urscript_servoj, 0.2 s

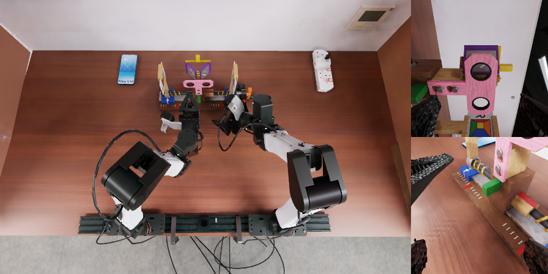R joints 12 104 47 20 -41 -24, 395 -51 110, 45 77 -45, 85 -52 -4, 79. L joints -38 112 36 76 -39 -90, 414 61 168, 100 2 0, 0 0 100, 69. Camera 38 5 903, 31 0 -95, 0 -100 0
servoj([0.2107, 1.8098, 0.8184, 0.3450, -0.7214, -0.4238]) # right
rq_move(27) # right
servoj([-0.6709, 1.9511, 0.6310, 1.3214, -0.6759, -1.5725]) # left
rq_move(56) # left

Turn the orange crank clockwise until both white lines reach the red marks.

rq_move(30) # right
servoj([-0.6710, 1.9499, 0.6299, 1.3214, -0.6774, -1.5729]) # left
rq_move(53) # left
